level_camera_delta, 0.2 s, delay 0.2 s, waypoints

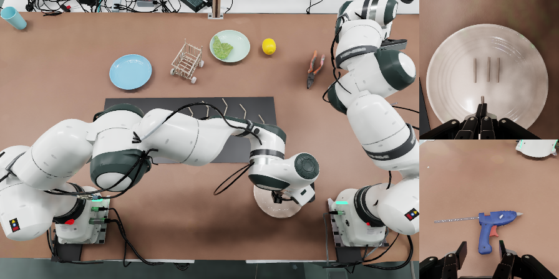R 697 924 625, 14 74 -66, -98 0 -21, 54. L 243 969 168, 0 100 1, -9 1 -100, 3. Camera 1017, 0 93 36, 100 0 0

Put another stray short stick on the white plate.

R500500500499498500499 L506503496499503500497
